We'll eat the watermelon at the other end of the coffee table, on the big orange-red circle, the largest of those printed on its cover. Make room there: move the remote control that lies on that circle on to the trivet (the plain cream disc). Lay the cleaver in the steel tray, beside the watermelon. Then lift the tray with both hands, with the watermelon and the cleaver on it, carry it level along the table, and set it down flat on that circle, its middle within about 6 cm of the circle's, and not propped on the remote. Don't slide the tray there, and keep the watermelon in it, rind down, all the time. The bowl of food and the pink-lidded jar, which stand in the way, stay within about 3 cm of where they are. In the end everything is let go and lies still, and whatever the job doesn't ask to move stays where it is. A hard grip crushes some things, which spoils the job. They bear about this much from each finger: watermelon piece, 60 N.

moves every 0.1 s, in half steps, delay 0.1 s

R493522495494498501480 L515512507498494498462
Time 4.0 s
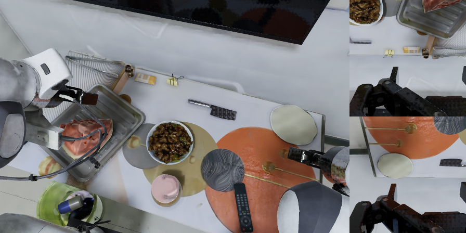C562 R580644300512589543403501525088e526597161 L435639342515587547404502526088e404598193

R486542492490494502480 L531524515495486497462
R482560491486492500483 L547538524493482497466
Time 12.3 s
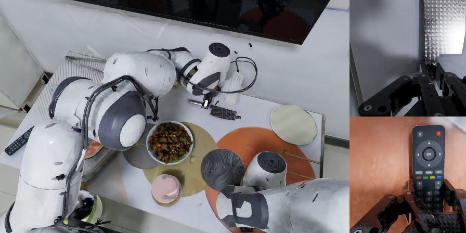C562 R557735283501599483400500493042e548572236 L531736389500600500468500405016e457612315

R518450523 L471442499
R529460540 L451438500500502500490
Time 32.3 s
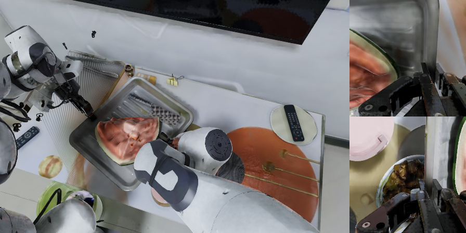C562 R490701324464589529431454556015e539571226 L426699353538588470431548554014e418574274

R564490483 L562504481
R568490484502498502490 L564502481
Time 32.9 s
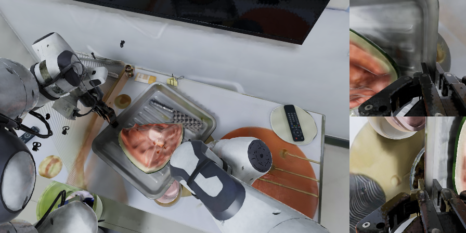C562 R510701318463588528431453556015e545570215 L446699347538588470431548554014e427572268

R566490485e500504455 L561504479
R566488485e496506454 L561502479
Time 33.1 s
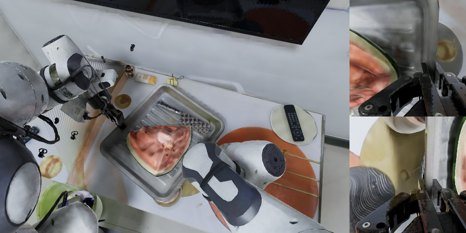C562 R517701316463588528431453556015e546571211 L453699345538588470431548554014e429572266

R566490485 L562502481
R564490485 L562504481
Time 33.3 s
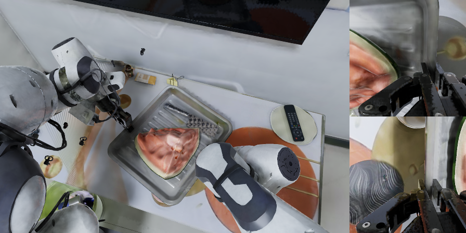C562 R524701314463588528431453556015e545571207 L460699343538588470431548554014e431572264

R566492485 L562504481
R566490485 L563504479
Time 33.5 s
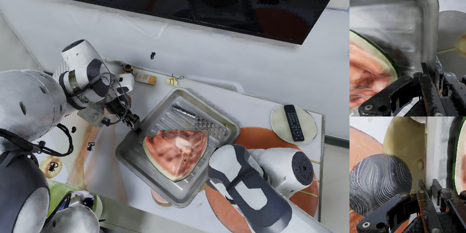C562 R531701312463588529431453556015e546572204 L466699341538588470431548554014e433571263

R567490486 L562502481
R567490486 L562504481
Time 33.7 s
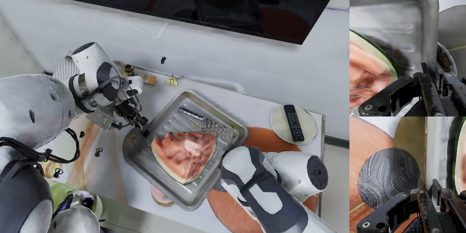C562 R536701310463588529431453556015e546572202 L472699339538588470431548554014e434571261

R567490486 L562504481
R566490485 L563504479
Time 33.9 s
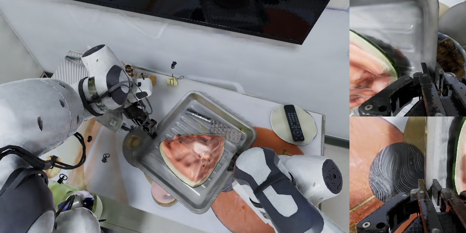C562 R544701308463588529431453555015e545572200 L480699337538588470431548554014e436571260

R566490485 L561504479
R566490485 L561504479
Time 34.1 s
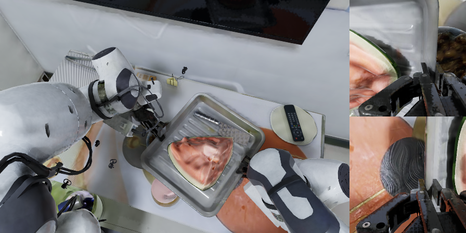C562 R551701306463588529431453555015e545573199 L487699335538588470431548554014e437572260

R567490486 L562504481
R567490488 L564504481
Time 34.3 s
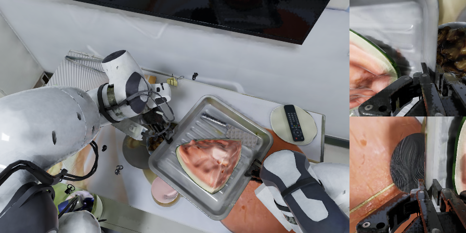C562 R558701303463588529431453555015e545573199 L494699332538588471431548554014e437572259

R569490488e490496514 L564506481
R569490488e493496517 L564506481
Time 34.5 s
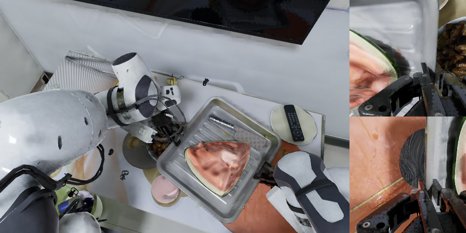C562 R565701301463588529431453555015e545573200 L500699330538588471431548554014e438572259

R569490486 L564504481
R567490488 L564504481
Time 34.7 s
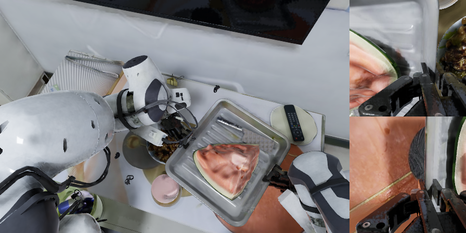C562 R572701299463588529431453555015e544572202 L507699328538588471431548554014e438572260

R569496486 L564510481
R569500486 L564514481
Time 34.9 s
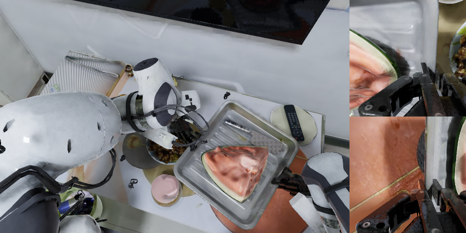C562 R579701297463588529431453555015e545572204 L514699326538588471431548554014e438572262

R565510487 L562524481
R563516489502498498490 L558528484
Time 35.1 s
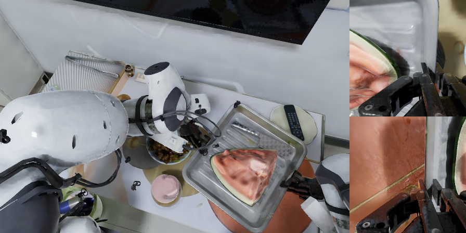C562 R584702296463588529431453555015e547571206 L519700324538588471431548554014e438573265

R557528492 L552540485
R554536493 L549548488
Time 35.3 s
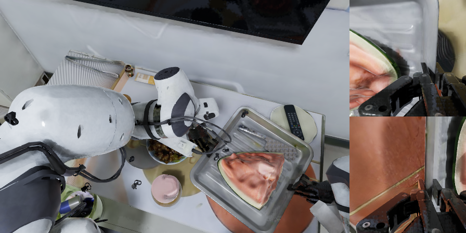C562 R590704294463588529431453555015e550571210 L525702322538588470431548554014e438574270

R546544494 L541556489
R540548497 L537560492
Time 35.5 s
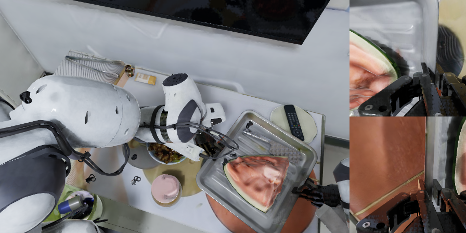C562 R595709292463588528431453555015e553571216 L531707321538588470431548554014e438576277

R536550500 L532562495
R535548500 L530560495
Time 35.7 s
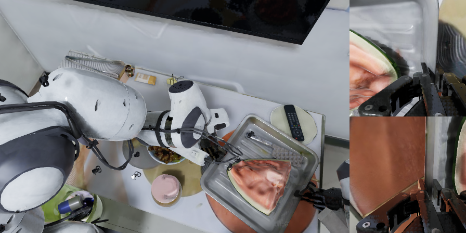C562 R600716290463588528431453555015e558571225 L535714319538588470431548554014e439580287

R523528502 L520538497
R519520505 L514530498
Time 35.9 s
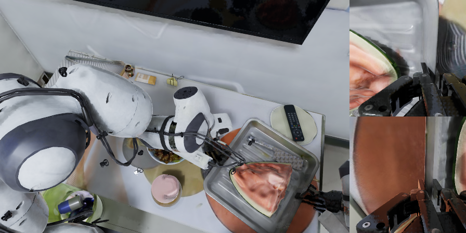C562 R603722290463589528431454555015e562573232 L538720318538588470431548554014e441583292

R517518503 L512528498
R518526501 L515536493
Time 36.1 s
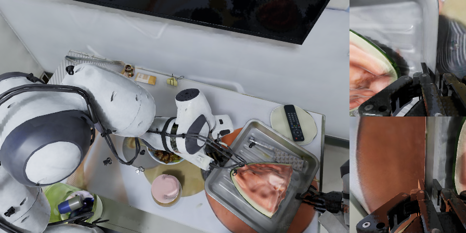C562 R603723290463588528431453555015e563573234 L539721319538588470431548554014e442585294

R514524502 L511534496
R509514507 L506524501
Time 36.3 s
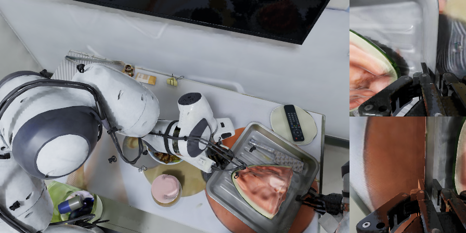C562 R605727289463589528431453555015e565575240 L541726318537588470431548554014e444588297

R507506507 L502516500
R507506505 L502518498
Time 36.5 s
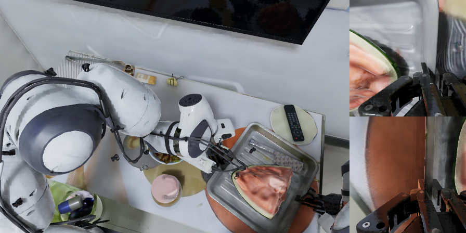C562 R606729289463588528431453555015e566576242 L541727318537588470431548554014e445589299

R505508503 L502518498
R505510503 L500520498
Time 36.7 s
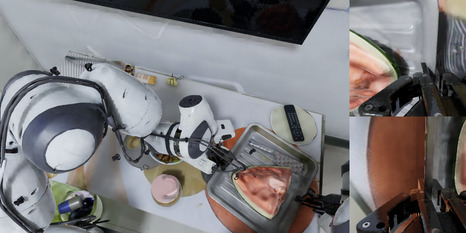C562 R606730289463588528431453555015e567577244 L541729318537588470431548554014e445590300

R505506505 L500516498
R505502507 L500512500
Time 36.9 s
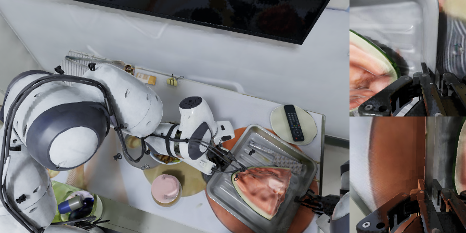C562 R606732289463588528431453555015e568578245 L541730318537588470431548554014e446591300

R505500505 L500510500
R503498504 L500508498
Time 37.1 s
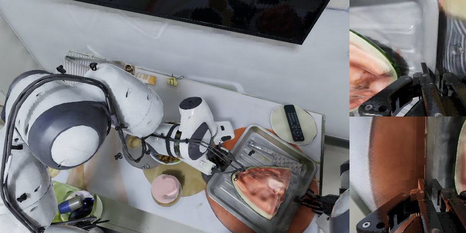C562 R606733289463588529431453555015e568578246 L542731318537588470431548554014e446591301

R503498504 L500506498
R503496504
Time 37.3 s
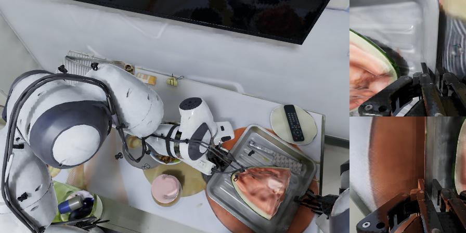C562 R606733289463588529431453555015e568578246 L542732318537588470430548554014e446591301

R503496504
R503496504
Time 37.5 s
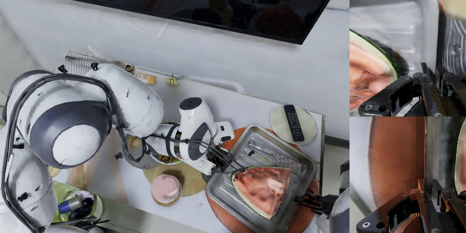C562 R606733289463588529431453555015e568578246 L542732318537588470431548554014e446591301

R503496504
R503496504
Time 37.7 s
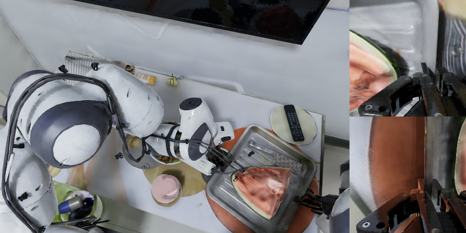C562 R606733289463588529430453555015e568578246 L542732318537588471431547554014e446592301

R502496502
R502496502
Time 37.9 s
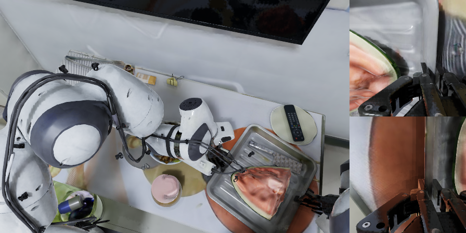C562 R606733289463588529430453554015e568578246 L542732318537588471431547554014e446592301

hold
hold
hold
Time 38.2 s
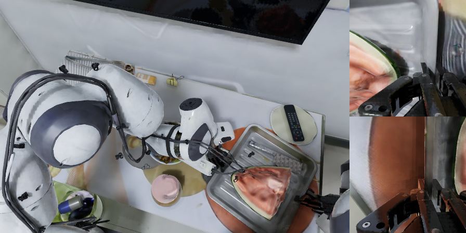C562 R607732290463588529430453554014e568578246 L542732318537588471431547554014e446592302

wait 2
R500502500 L500502500
R500504500 L500504500
R500506500 L500506500
R500508500 L498506500
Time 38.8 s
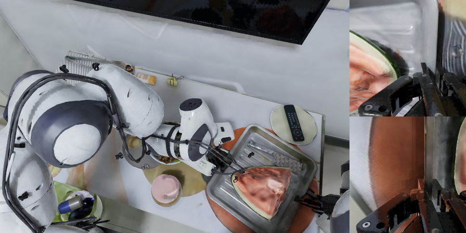C562 R606733290463588529430453554014e568578246 L542732318537588471431547554014e446592302

R500506502500498500515 L500502502500498500515
R502504502500498500515 L500500502500498500515
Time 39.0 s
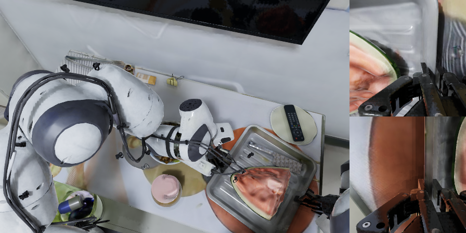C562 R606733290463588529430453554014e568578246 L541733317537588471431547554014e446592302

R502502500500500500515 L500500502500500500515
R488510490498498502507 L502500502500500500507
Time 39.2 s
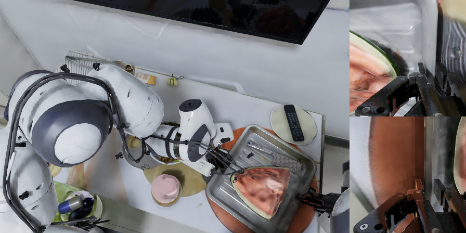C562 R608732291464588530430453554026e568578246 L541733317537588471431547554026e446592302

R486512488
R495508497
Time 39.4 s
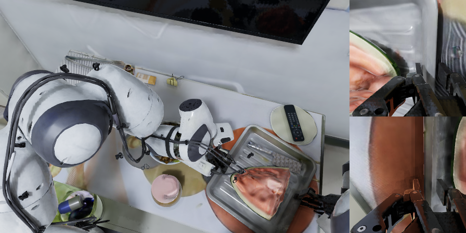C562 R607733290463588530430453554029e568578246 L541733317537588471431547554030e446592302

R500504500
R498504498
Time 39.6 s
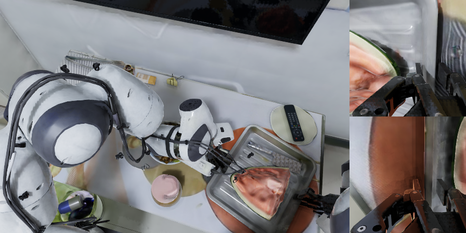C562 R607733290463588529430453554029e569578246 L541733318537588471431547554030e446592302

hold
hold
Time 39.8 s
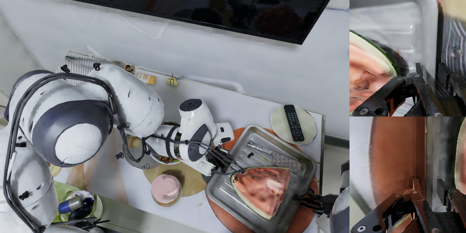C562 R607733290463588529430453554029e569578247 L541733318537588471431547554030e446592302

hold
R509480492 L493478507
R518458487 L484456513
R523418480 L472418517
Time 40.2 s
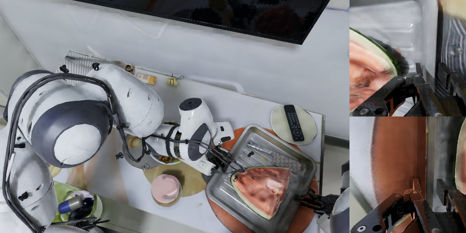C562 R608731289463588529430453554029e568578245 L541731319537588471430547554030e445591300

R520396476 L468400516
R518388477498500502540 L472392513500500500540
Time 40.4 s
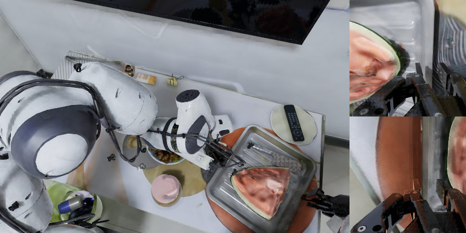C562 R611723287463588529430453554029e565575236 L538722321537588471430547554030e442585294

R517392479498500502540 L475394510500500500540
R511416484498500500540 L481414505500500500540
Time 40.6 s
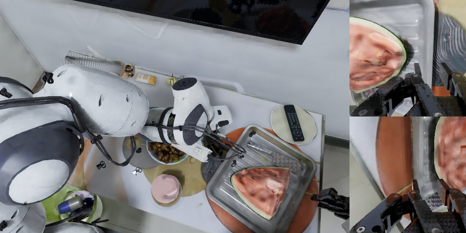C562 R613711286463588530430453554037e561572224 L536710323537588472430547554037e440579285

R510432488498500500540 L485432505498502500540
R503468491498500500537 L492470501498502500537
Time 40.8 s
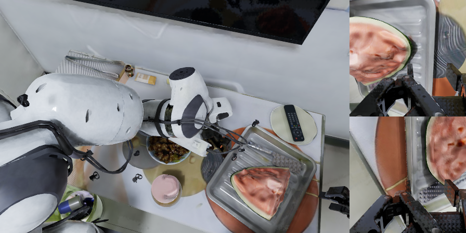C562 R614702284463588530430453554055e557571217 L534701324537588472430547554055e439576277

R501490496498500500527 L496494501498500500529
R497504496498500500518 L498506498500500500520
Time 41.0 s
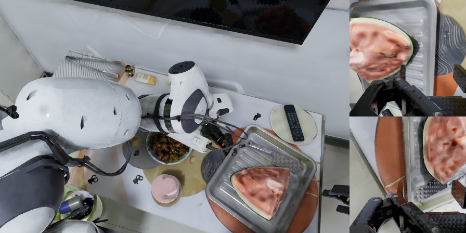C562 R615699284463588529430453554074e556571215 L534699324537588471430547554073e439575274

R500502498498500500509 L498502498502500500511
hold
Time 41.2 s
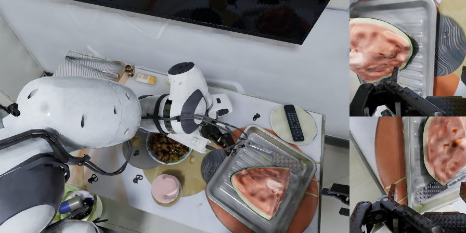C562 R614700284463588529430453554088e556571215 L534699324537588471430547554087e439575274

hold
hold
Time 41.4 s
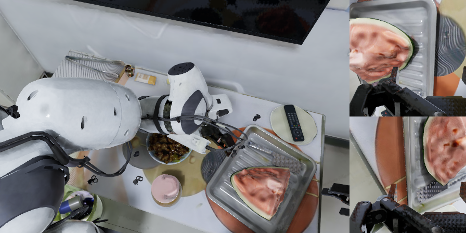C562 R615700284463588529430453554088e556571215 L534699324537588471430547554088e439575274

hold
hold
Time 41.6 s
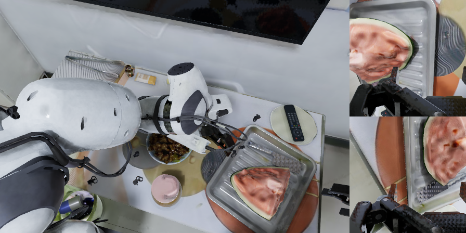C562 R615700284463588529430453554088e556571215 L534699324537588471430547554088e439575274

hold
hold
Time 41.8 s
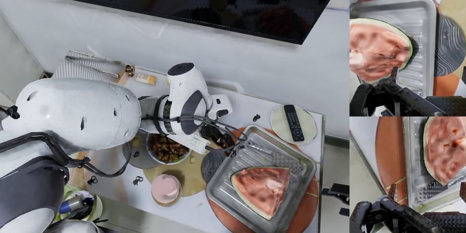C562 R614700284463588529430453554088e556571215 L534699324537588471430547554088e439575274

hold
hold
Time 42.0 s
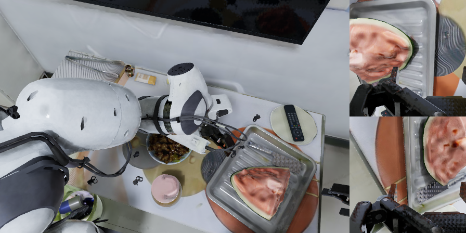C562 R614700284463588529430453554088e556571215 L534699324537588471430547554088e439575274

hold
hold
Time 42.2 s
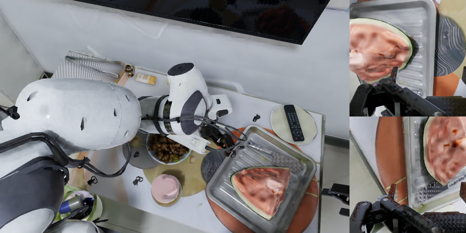C562 R614700284463588529430453554088e556571215 L534699324537588471430547554088e439575274

hold
hold
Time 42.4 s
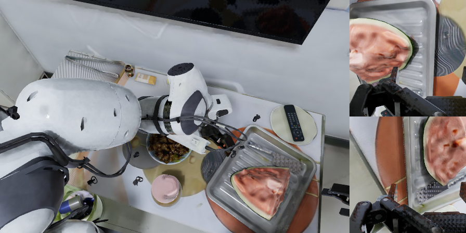C562 R614700284463588529430453554088e556571215 L534699324537588471430547554088e439575274

hold
hold
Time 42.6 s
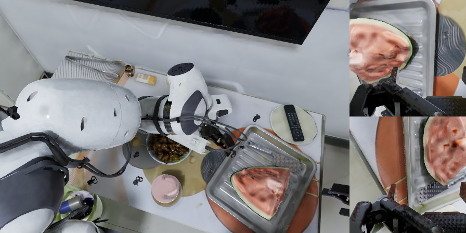C562 R614700284463588529430453554088e556571215 L534699324537588471430547554088e439575274

hold
hold
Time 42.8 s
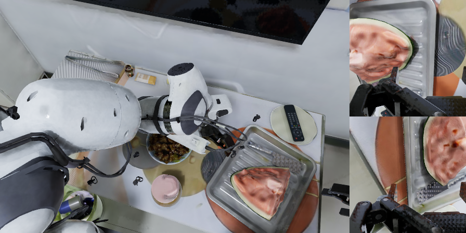C562 R614700284463588529430453554088e556571215 L534699324537588471430547554088e439575274

done
